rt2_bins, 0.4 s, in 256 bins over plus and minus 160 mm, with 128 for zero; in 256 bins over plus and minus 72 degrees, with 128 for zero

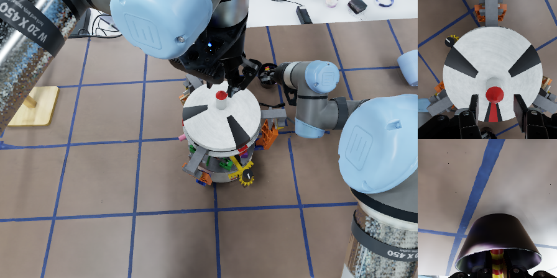R 767 -207 42, 65 23 -72, -33 95 1, 14. L 486 -25 367, 0 0 -100, 50 86 0, 43. Camera 171 -8 803, 42 2 -91, -4 -100 -4

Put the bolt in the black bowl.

0 128 128 128 128 127 128 169 128 128 128 128 128 128 130
